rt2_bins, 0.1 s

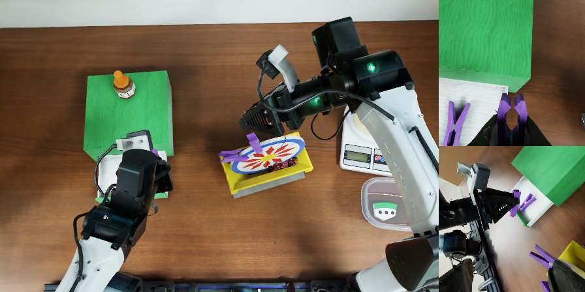R 310 -13 304, -4 83 -56, 66 -40 -64, 52. L 283 193 145, 72 -2 -70, 14 -98 17, 19. Camera 28 40 906, 35 1 -94, -1 -100 -1

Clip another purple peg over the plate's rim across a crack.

0 126 135 132 137 146 129 115 125 123 141 109 109 134 218
